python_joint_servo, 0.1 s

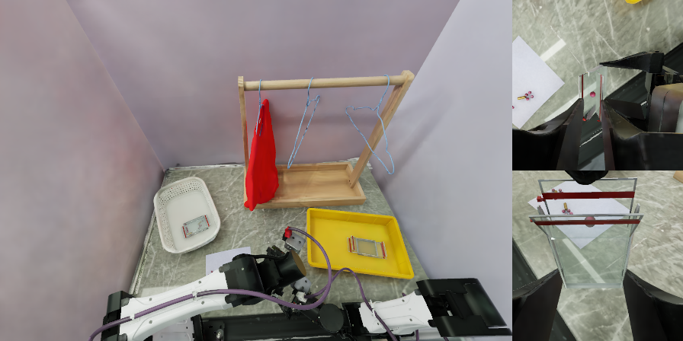R joints 88 78 12 52 36 8, 107 10 108, 62 76 -19, 78 -63 2, 66. L joints -74 78 75 -58 -20 -32, 121 24 218, 46 -36 -81, -61 -79 0, 18. Camera -53 73 893, 66 -1 -75, -5 -100 -3
right.servo_j([1.531, 1.358, 0.209, 0.907, 0.628, 0.134])
right.gripper.move(0.066)
left.servo_j([-1.298, 1.354, 1.314, -1.013, -0.353, -0.551])
left.gripper.move(0.018)

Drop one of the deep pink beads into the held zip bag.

right.gripper.move(0.054)
left.servo_j([-1.200, 1.309, 1.321, -1.082, -0.273, -0.443])
left.gripper.move(0.019)
